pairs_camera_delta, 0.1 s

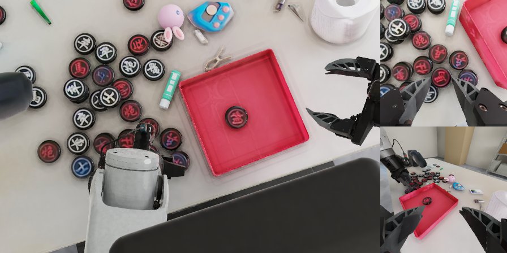R 233 -61 970, -81 -26 52, 38 -91 14, 78. L -81 62 1059, 3 -10 99, 99 12 -2, 42. Camera 1075, 0 -16 -99

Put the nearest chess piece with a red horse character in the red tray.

R: rotation rx=+0.0 ry=-0.1 rz=+0.0 grip=+1 | L: position x=+0 y=-7 z=-32 rotation rx=+0.4 ry=-0.3 rz=+0.3 grip=-10
